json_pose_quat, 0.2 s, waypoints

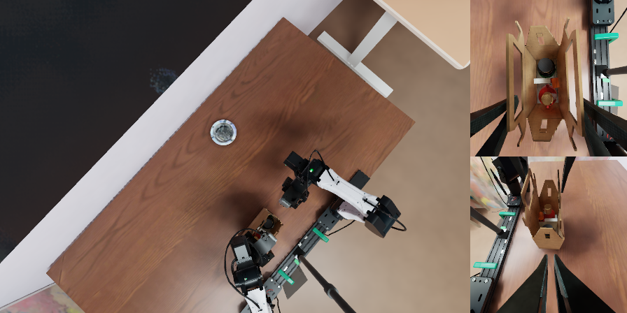R 207 -108 175, -7 78 -62, 100 7 -2, 11. L 184 65 173, 0 -48 -88, -100 3 -2, 82. Camera 358 -5 1345, 10 -9 -99, -75 -66 -1
{"right": {"position": [0.207, -0.108, 0.175], "rotation": [0.324, -0.619, -0.655, -0.288], "gripper": 0.011}, "left": {"position": [0.184, 0.065, 0.173], "rotation": [0.171, 0.674, -0.697, 0.176], "gripper": 0.082}}

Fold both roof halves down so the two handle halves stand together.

{"right": {"gripper": 0.010}, "left": {"position": [0.189, 0.070, 0.160], "rotation": [0.149, 0.693, -0.688, 0.154], "gripper": 0.051}}
